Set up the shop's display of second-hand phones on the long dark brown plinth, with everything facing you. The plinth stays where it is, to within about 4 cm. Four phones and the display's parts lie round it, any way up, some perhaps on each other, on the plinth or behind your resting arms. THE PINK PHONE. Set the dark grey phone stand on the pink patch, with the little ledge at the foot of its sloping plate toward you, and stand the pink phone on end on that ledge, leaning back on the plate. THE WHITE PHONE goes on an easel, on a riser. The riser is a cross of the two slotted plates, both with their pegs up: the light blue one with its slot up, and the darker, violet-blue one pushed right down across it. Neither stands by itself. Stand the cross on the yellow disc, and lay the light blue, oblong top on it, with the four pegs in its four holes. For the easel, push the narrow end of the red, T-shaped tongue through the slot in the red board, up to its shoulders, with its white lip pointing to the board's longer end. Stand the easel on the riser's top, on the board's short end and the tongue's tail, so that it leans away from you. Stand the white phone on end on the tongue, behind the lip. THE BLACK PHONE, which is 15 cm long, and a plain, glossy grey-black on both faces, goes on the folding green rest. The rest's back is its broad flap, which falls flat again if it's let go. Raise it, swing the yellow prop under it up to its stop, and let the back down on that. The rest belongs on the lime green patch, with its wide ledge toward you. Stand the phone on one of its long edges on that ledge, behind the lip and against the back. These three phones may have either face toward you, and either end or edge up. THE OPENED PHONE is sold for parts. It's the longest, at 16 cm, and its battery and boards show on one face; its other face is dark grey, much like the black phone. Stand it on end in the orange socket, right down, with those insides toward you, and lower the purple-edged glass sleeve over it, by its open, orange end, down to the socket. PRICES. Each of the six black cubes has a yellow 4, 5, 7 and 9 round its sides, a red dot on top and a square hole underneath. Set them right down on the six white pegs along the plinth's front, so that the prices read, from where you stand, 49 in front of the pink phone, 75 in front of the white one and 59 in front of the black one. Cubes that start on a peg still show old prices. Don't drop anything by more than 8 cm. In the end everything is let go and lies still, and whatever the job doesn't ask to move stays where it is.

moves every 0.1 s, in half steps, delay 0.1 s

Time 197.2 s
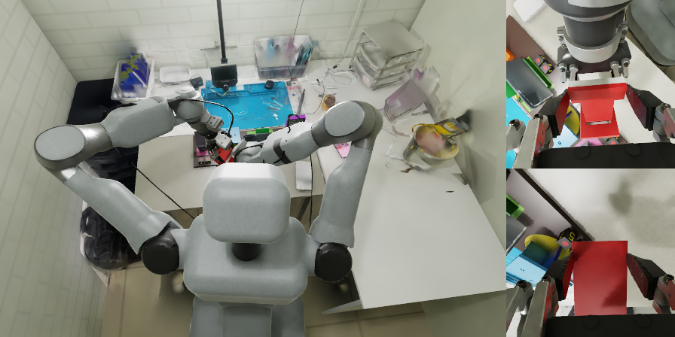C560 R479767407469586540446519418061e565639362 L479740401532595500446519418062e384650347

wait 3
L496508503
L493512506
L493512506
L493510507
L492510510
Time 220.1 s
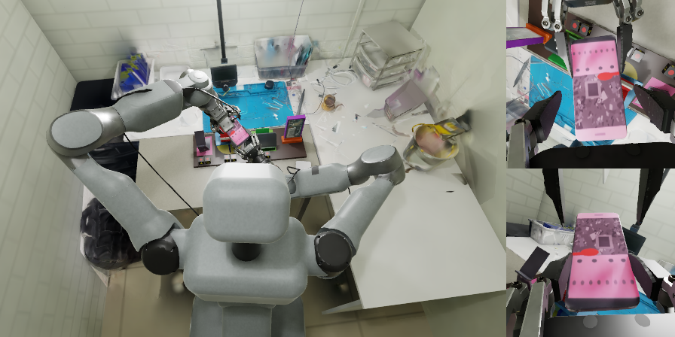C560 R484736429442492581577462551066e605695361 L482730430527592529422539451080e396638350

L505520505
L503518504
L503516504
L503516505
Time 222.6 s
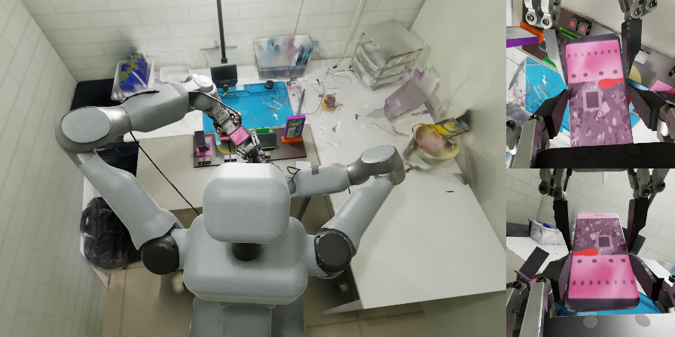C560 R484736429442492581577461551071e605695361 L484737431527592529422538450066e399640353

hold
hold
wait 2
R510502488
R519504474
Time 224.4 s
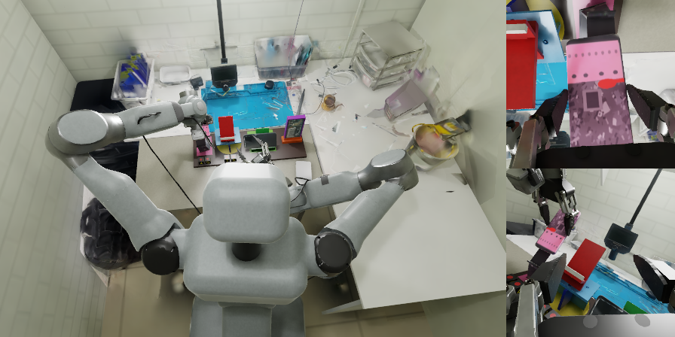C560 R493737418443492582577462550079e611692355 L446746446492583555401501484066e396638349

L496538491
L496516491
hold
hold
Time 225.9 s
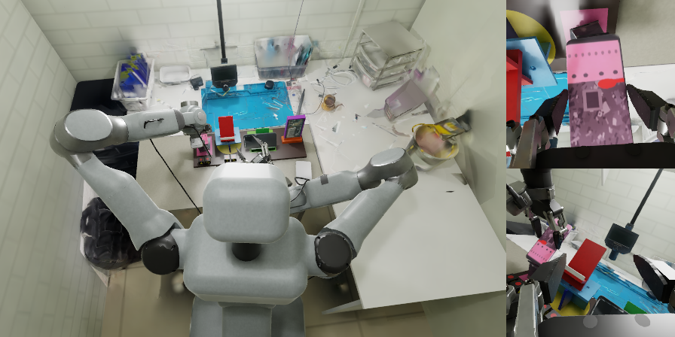C560 R493737417443492581577461551079e611691356 L444756443491585552401498486066e397641353

L502510498
L501506496
L501506496
L501506496
L501506496
L501506496
L501506496
L501506496
L501506496
L499506496
L499506496
L499506496
L499506496
L500496498
L500488502
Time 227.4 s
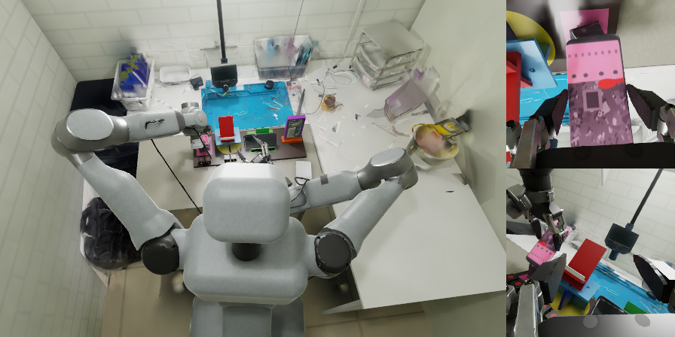C560 R493737417443492581577461551079e611691356 L444757443491585552401498486066e397641353

L498480502
L497474505504500501490
L496478509
L497488505
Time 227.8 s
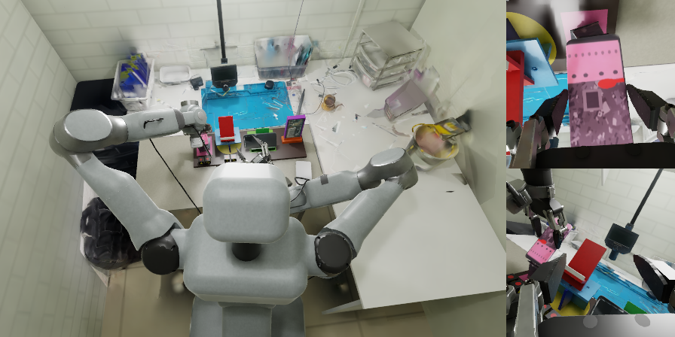C560 R493737417443492581577461551079e611691356 L444755443491585552401498487066e397641352

L497490505
L497490505
L497492507
L497492507
L497494505
L499494504
L498496502
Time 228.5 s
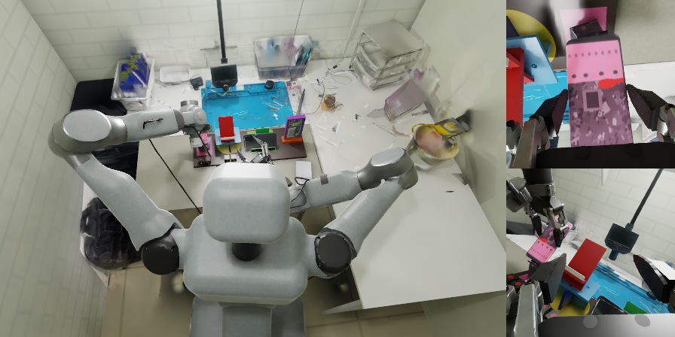C560 R493737417443492581577461551079e611691356 L444754443491585552401498487066e396640352

hold
hold
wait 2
L500508500
L500514498498498498490
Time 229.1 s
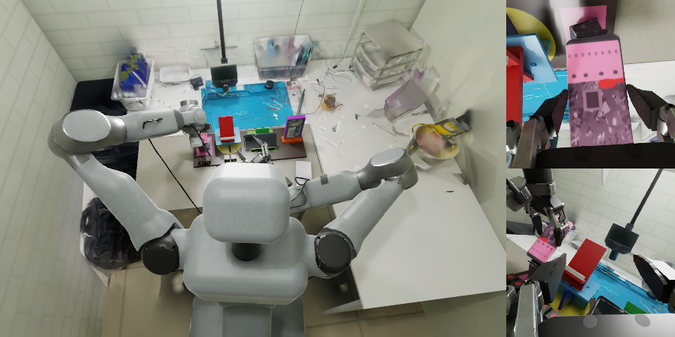C560 R493737417443492581577461551079e611691356 L444754443491584553401498487066e396640352

L501518496
L501516496
L503518495
L503518495
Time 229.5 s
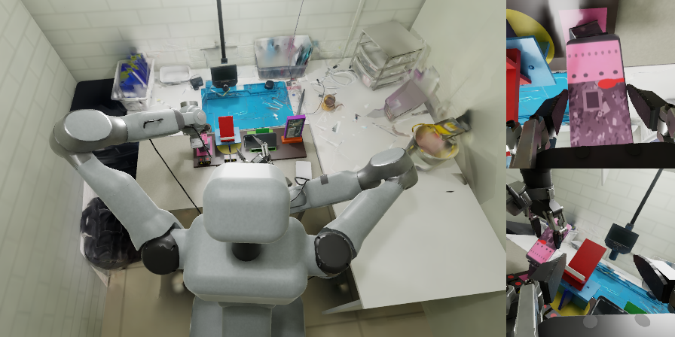C560 R493737417443492581577461551079e611691356 L444756443491585552401498485066e396641353

L503514493
L503508495
L503508493
L503508493
L503508493
L503508493
L503508493
L503508493
L503508495
L503508495
L503508493
L503508493
L503506493
L502498498
L500488500
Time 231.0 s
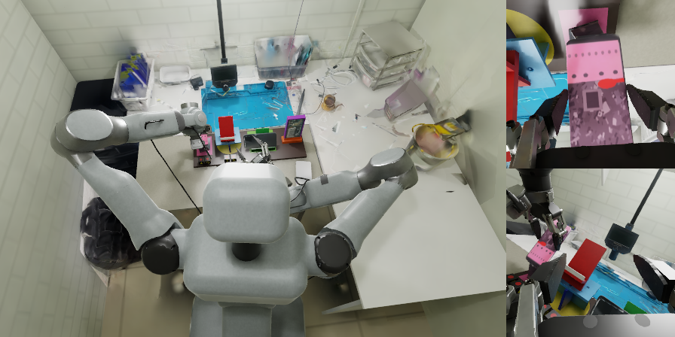C560 R493737417443492581577461551079e611691356 L444757443491585553401498486066e396642353

L500480500500500500490
L498474502
L499480504
L499486504
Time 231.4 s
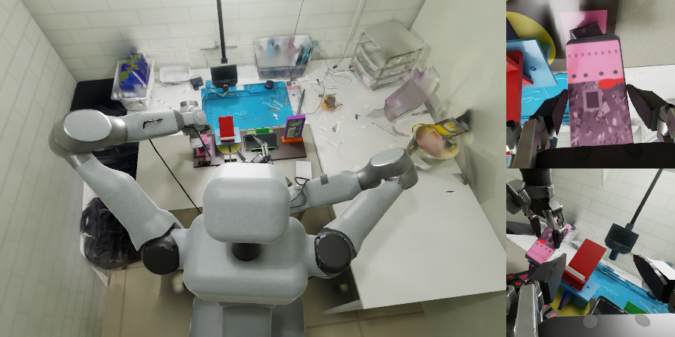C560 R493737417443492581577461551079e611691356 L444755442491585552401498486066e396641352

L499490504
L499490504
L499492504
L499492504
L499494504
L498496502
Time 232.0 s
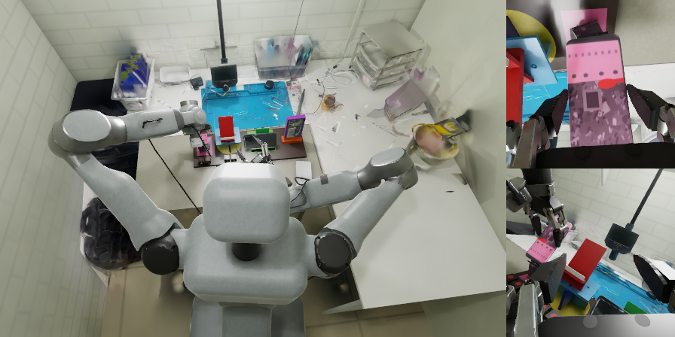C560 R493737417443492581577461551079e611691356 L444754443491585552401498486066e396640352

L498496502
hold
hold
hold
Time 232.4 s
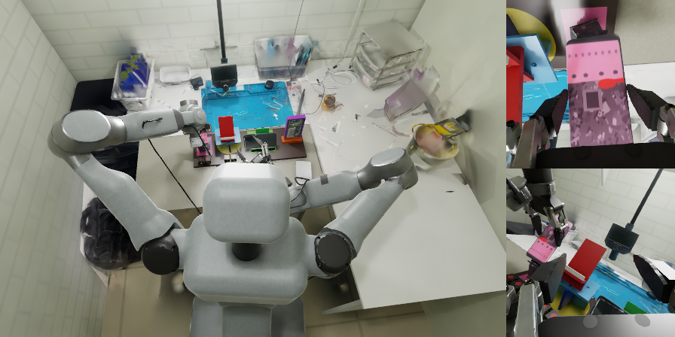C560 R493737417443492581577461551079e611691356 L444754443491585552401498486066e396640352

hold
L500508500
L500514498
L499518496
L501518496
L503518495
L503518495
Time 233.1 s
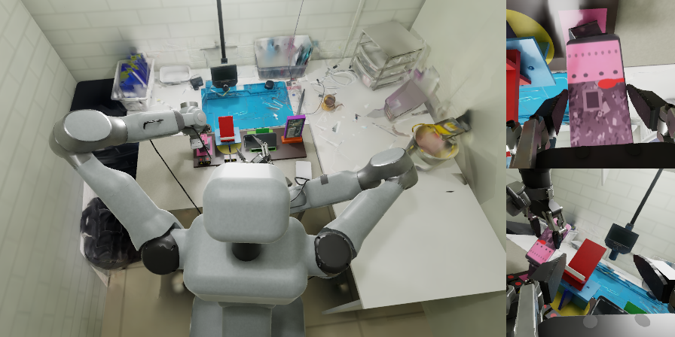C560 R493737417443492581577461551079e611691356 L443756443491585553401498485066e396641352

L503512495
L503510493
L503508493
L503508493
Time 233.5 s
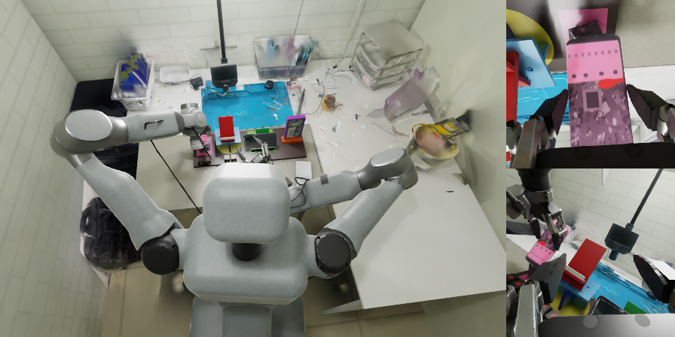C560 R493737417443492581577461551079e611691356 L444757443491584553401498485066e396642353

L503508493
L503508493
L503508493
L503508493
L501508494
L501508494
L501508494
L501508494
L501508494
L502498498
L500488500
L500482500
L501474504
L500476508
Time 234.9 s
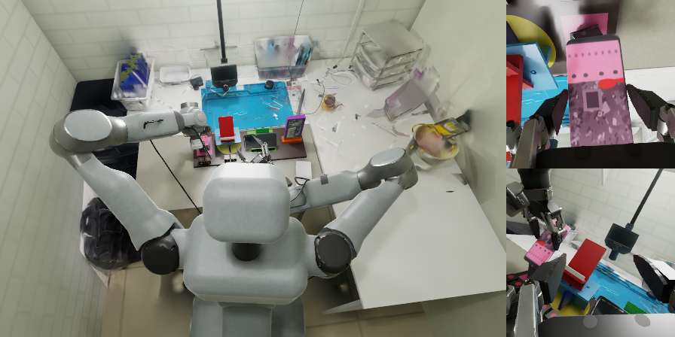C560 R493737417443492581577461551079e611691356 L444756442491585551401498486066e396641352

L500484508
L497490507
L497490507
L498490509
L498490509
L497490507
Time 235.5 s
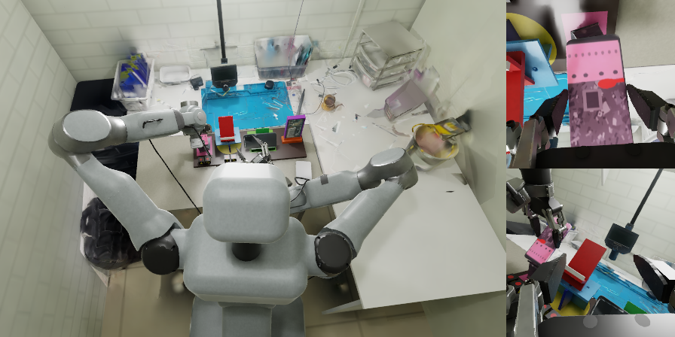C560 R493737417443492581577461551079e611691356 L444755442491585552401498486066e396641352

L499494504
L499496504
hold
hold
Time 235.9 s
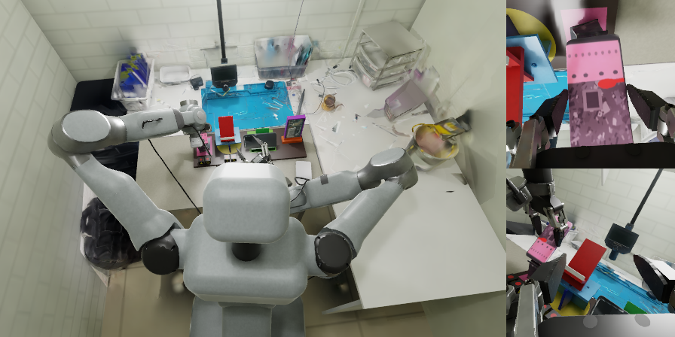C560 R493737417443492581577461551079e611691356 L444754443491585552401498486066e396640351

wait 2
L500508498
L500514498
L501518496
L503518493
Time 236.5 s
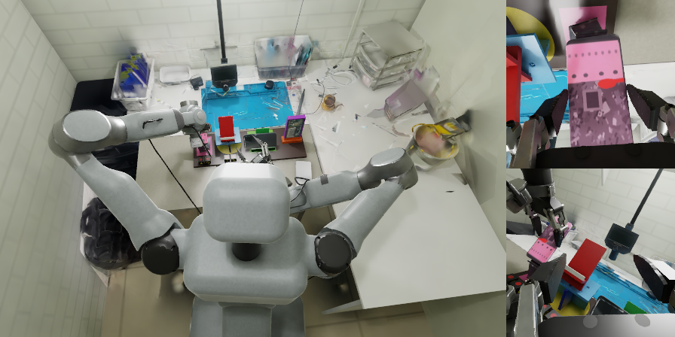C560 R493737417443492581577461551079e611691356 L444755443491585553401498485066e396641352

L503518493
L503518493
L501512496
L503508495
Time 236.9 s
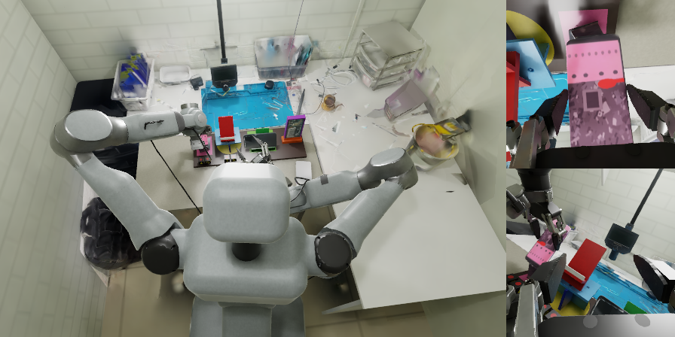C560 R493737417443492581577461551079e611691356 L444757443491584553401498485066e396642353

L503508493
L503508493
L503508493
L503508493
L501508494
L501508494
L501508494
L501506494
L501506494
L501506494
L501506494
L502498498
L500488500500500500490
L500482500
L498474502
L497476507
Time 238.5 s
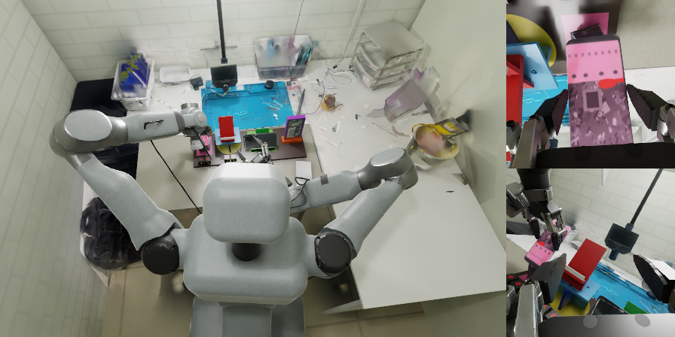C560 R493737417443492581577461551079e611691356 L444756442491585552401498486066e396641352

L498482511
L498488509
L498488509
L498488509
L498488509
L497490507
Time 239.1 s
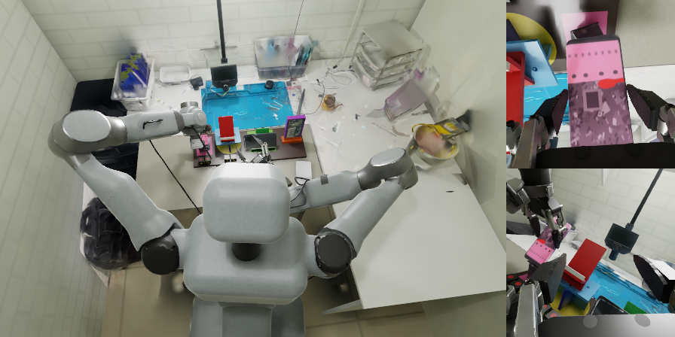C560 R493737417443492581577462551079e611691356 L444755442491585552401498486066e396641352

L497494507
L499496504
hold
hold
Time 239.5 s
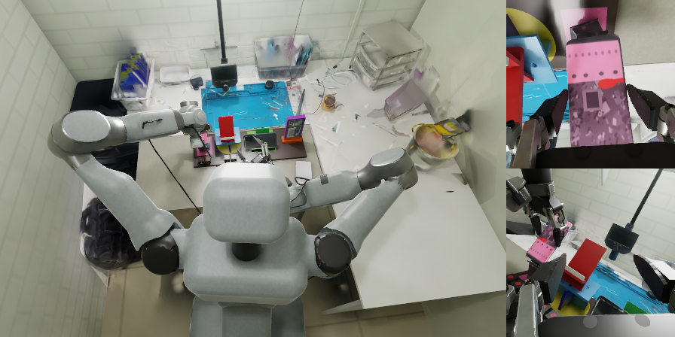C560 R493737417443492581577461551079e611691356 L444754443491584553401498486066e396641351

hold
L500506500
L500512500
L499518496
L501518494
L503520493
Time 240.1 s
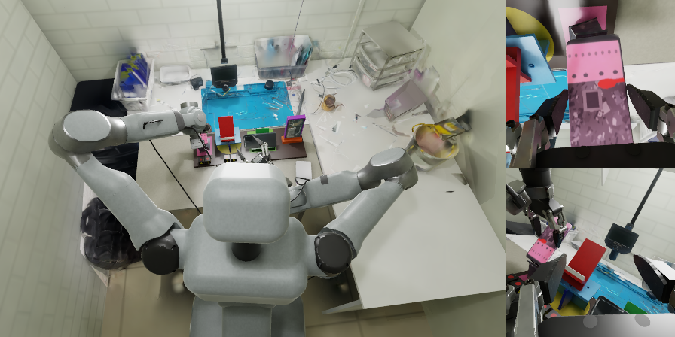C560 R493737417443492581577461551079e611691356 L443755443491584553401498485066e396641352

L503520493
L503514493
L503508493
L503508493
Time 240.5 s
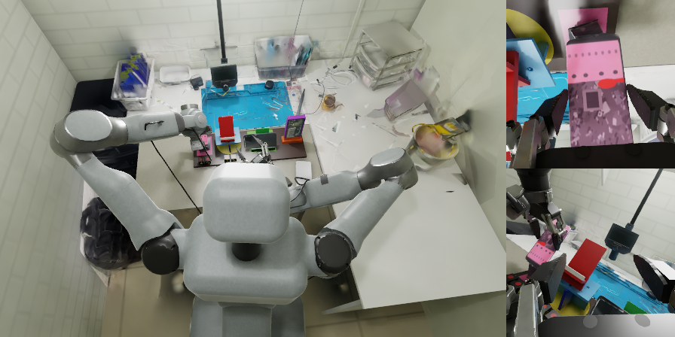C560 R493737417443492581577462551079e611691356 L444757443491584554401498485066e396642353

L503508493
L503508493
L503508493
L503508493
L503508493
L503506493
L501506494
L501506494
L501506494
L501506494
L501506494
L501506494
L501506494
L502498498
L500488500
L500480500
L498474502
L498478509
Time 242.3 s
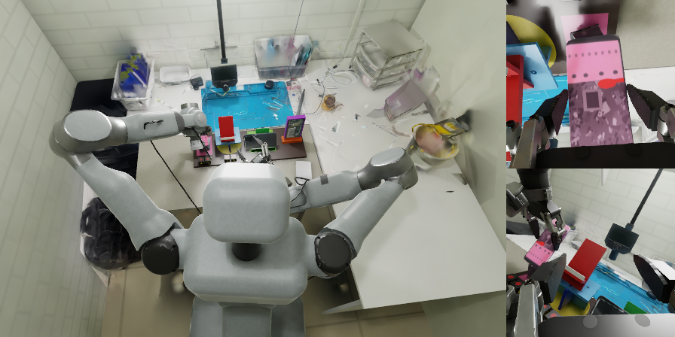C560 R493737417443492581577461551079e611691356 L444756442491585552401498486066e396641352

L498484509
L497488507
L498488509
L498488509
L498488509
L497490507
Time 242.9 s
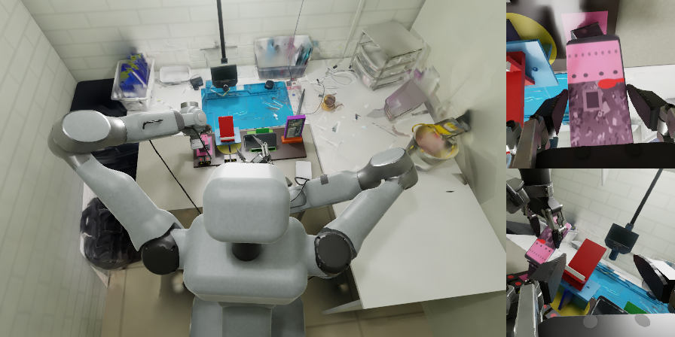C560 R493737417443492581577462551079e611691356 L444755442491585552401498486066e396641352

L497494505
L498498502
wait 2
L499504504504500501490
L500510508508500500490
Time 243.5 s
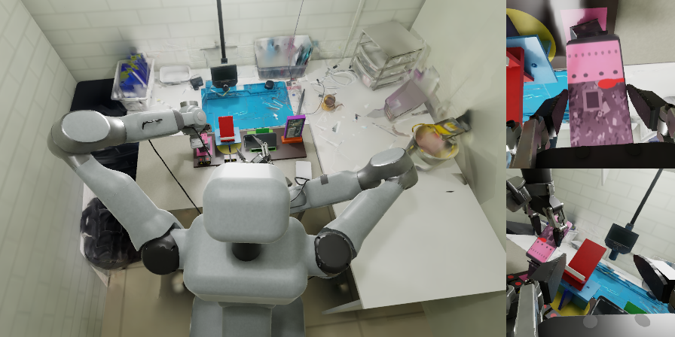C560 R493737417443492581577462551079e611691356 L444754443491584554401498485066e396641351

L502518502506500499490
L501520496
L501518494
L501514494
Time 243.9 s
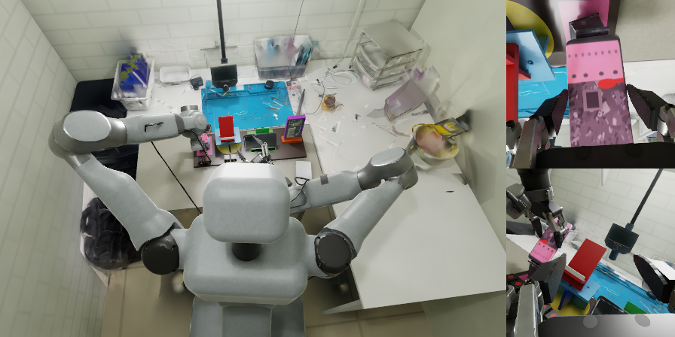C560 R493737417443492581577462551079e611691356 L444756444491582557401499485066e396642352

L503510495
L504506497
L502504498
L502502498
